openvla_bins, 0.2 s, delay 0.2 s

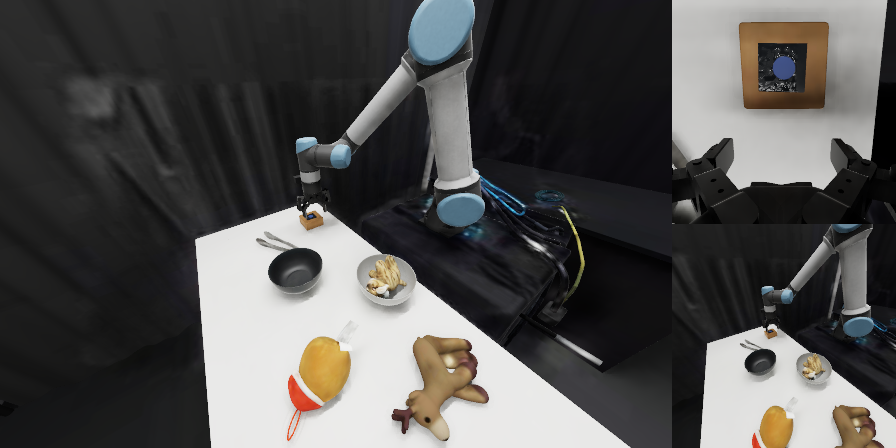R -89 -45 852, 6 83 55, 86 -32 40, 85. Camera 524, -6 -83 -56

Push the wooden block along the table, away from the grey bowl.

128 128 128 128 128 128 254
